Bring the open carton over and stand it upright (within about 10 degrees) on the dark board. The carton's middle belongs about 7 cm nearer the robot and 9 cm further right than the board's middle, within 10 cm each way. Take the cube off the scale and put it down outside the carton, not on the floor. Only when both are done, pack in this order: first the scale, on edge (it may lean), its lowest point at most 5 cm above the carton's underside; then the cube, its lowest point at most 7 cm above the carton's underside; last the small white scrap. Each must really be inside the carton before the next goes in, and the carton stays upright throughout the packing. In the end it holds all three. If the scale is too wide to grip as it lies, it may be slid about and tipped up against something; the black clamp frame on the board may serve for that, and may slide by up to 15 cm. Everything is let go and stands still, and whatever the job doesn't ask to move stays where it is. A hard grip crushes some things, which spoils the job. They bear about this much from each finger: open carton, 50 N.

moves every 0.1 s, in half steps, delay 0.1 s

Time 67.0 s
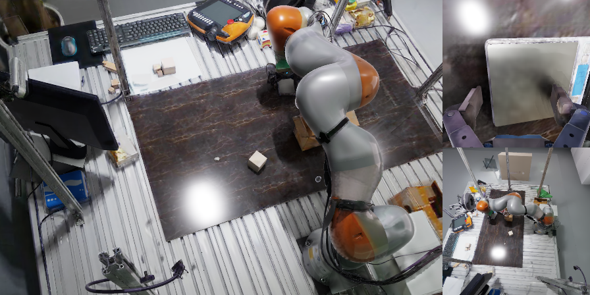C564 R599838488521598502402521497079e598710397

R505510498
R505510498
R505510498
R505506498
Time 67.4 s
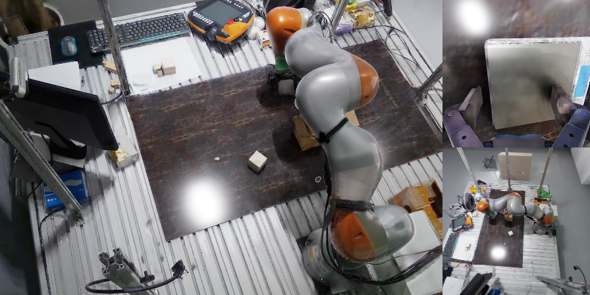C564 R599839488521598502402521497079e598710397

R505506498
R505506498
R505506498
R505506498
R505506498
R505506498
R505506498
R503506497
R503506497
R503506497
R503506497
R503506497
R505502498
R508500497
R510500498
R510500498
R510500498
R509500499
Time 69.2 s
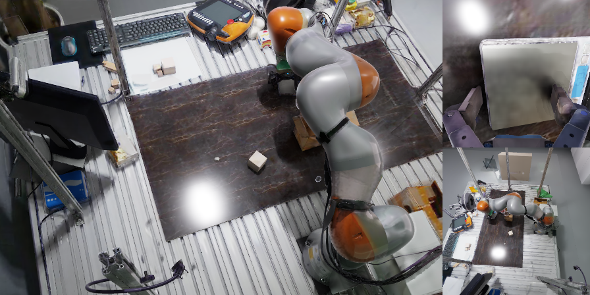C564 R600839488521598501402521497079e599710397

R509500499
R509500499
R509500499
R509500499
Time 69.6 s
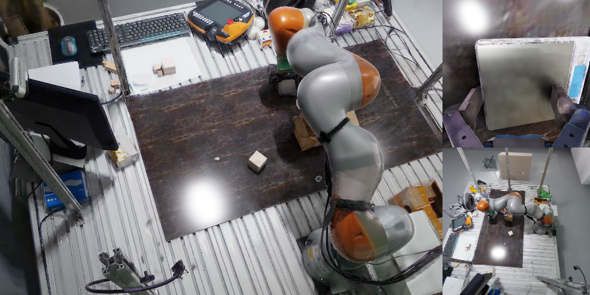C564 R601839488521598501402521497079e599710397

R507500499
R507500499
R509500499
R511500500
R509500499
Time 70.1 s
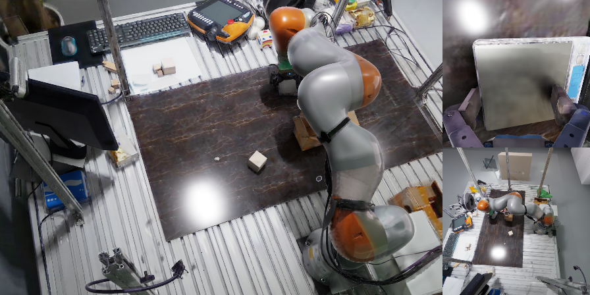C564 R602839488521598501402521497079e600709397

R507500499
R505500498
R505500498
R504500500
R504500500
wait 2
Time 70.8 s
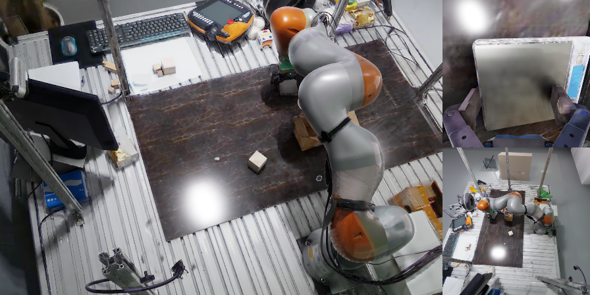C564 R602839488521598501402521497079e600709397

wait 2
R504500500
R506500500
R508498501
R506494500
R506488500
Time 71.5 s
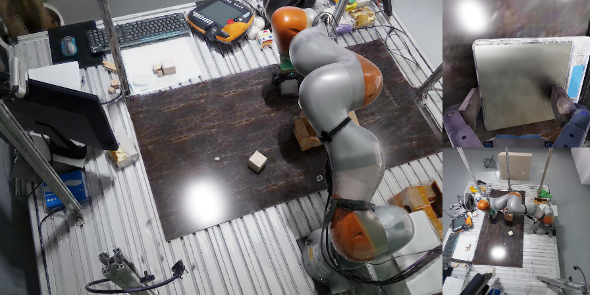C564 R603839488521598501402521497079e601709397

R506482500
R508476501
R510474502
R512472503
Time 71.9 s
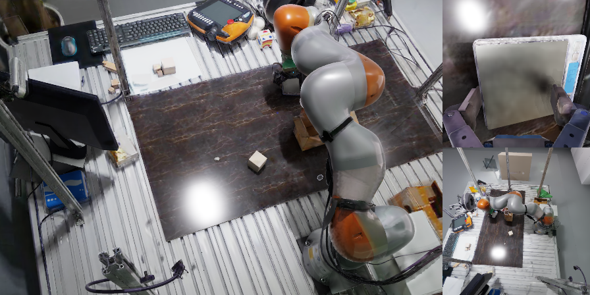C564 R605836488521598501402521497079e601707397

R512472503
R512472503
R512474503
R513474501
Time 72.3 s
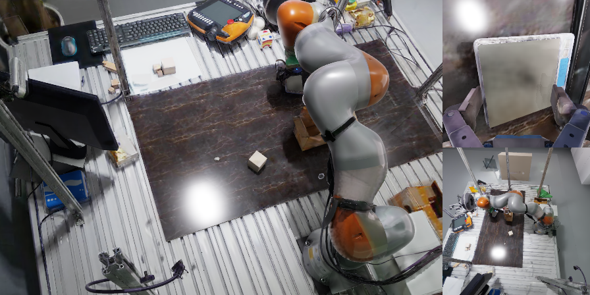C564 R607831488521598501402521497079e603705396

R514474502
R514474502
R516474502
R516474502
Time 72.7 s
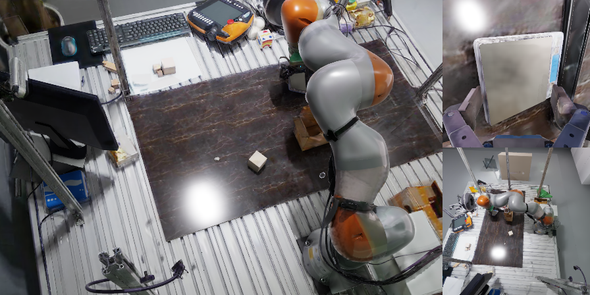C564 R610827488521598501402521497079e604703395

R516476502
R516476502
R519476501
R519478501
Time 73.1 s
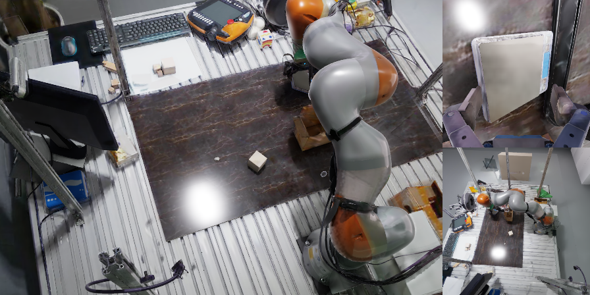C564 R613823488521598501402521497079e606701394

R519478501
R510486502
R501494503
hold
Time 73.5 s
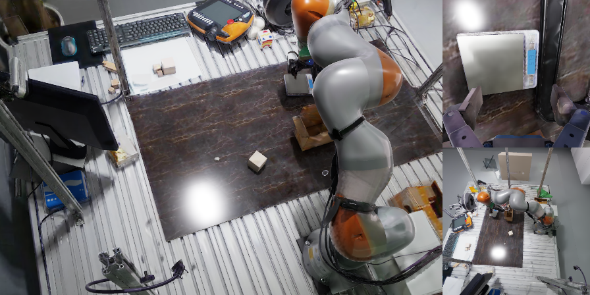C564 R616820488521598501402521497079e607699393

R497498501
R497498501
R497498501
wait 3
R489510500499502502500
R483520499499506502500
R478528500498508499500
R477528499498508499500
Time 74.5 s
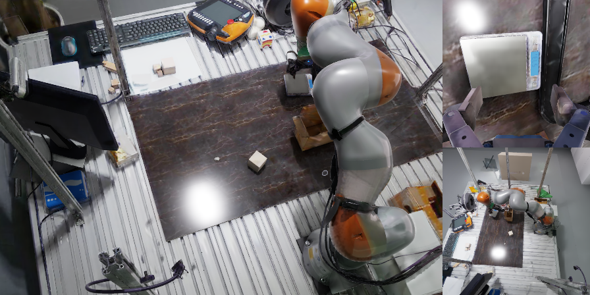C564 R615821489521598501402521500079e607700394

R477528499500508500500
R484524498500506500500
R483526499498506499500
R482528501498508499500
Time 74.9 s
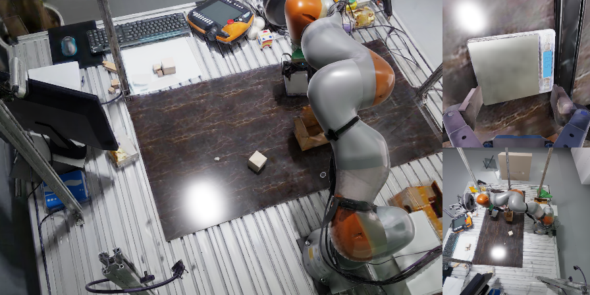C564 R611826489520598499402520506079e605704396

R480532500501508498500
R481530499501506498500
R479526498498506499500
R487530499
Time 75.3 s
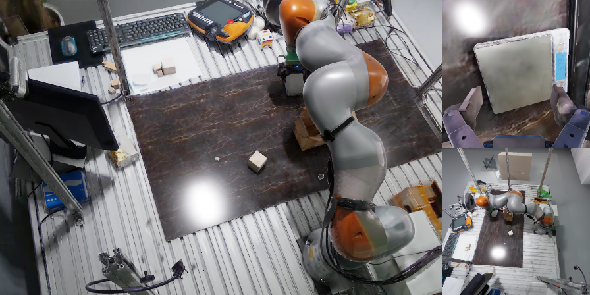C564 R608830489521598498403521510079e603708397

R494534498
R497534497
R497534497
R499526497
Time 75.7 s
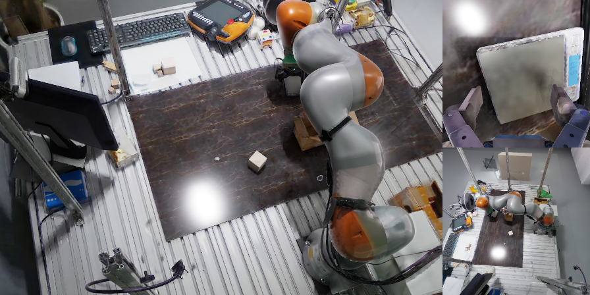C564 R607836489521598498403521511079e602712399

R502518496
R503510499
R505506498
R509504499
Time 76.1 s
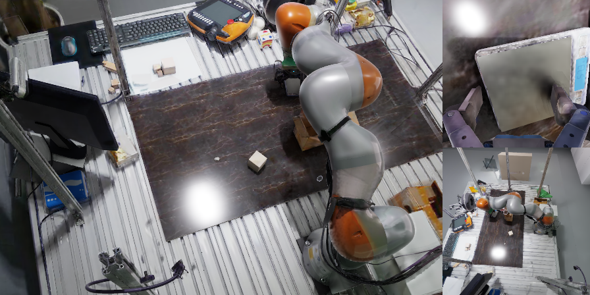C564 R607838489521598498403521511079e602713399

R513504501
R514502502
R513502499
R512500498
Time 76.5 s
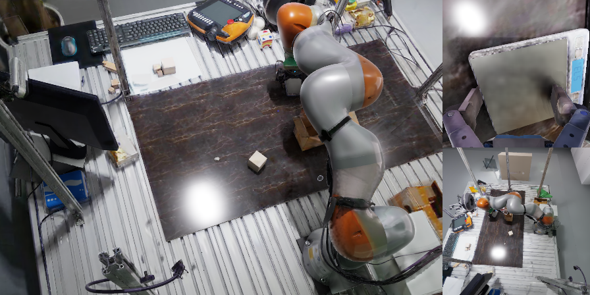C564 R609839489521598498403521511079e603713399

R511496500
R511492500502500501500
R511488500
R513484499506500500500
